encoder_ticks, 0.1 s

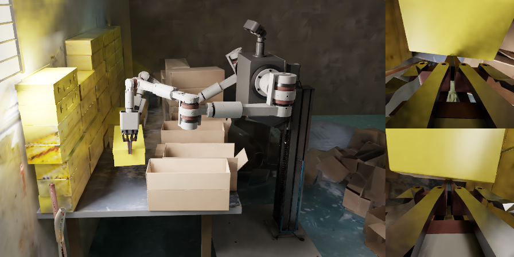R joints 150 -87 -96 -65 23 104 -88, 673 -193 209, 31 28 -91, 93 12 35, 0. L joints -3 84 1 -57 -89 91 30, 651 183 240, 6 4 -100, -99 -15 -6, 0. Camera 524 1775 922, -10 -93 -34, -99 11 0
3757,1054,960,1305,2308,3236,1043,0,2017,3002,2058,1402,1039,3084,2395,0

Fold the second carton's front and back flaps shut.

3793,1049,964,1290,2309,3272,1051,0,1980,3011,2043,1417,1019,3113,2403,0
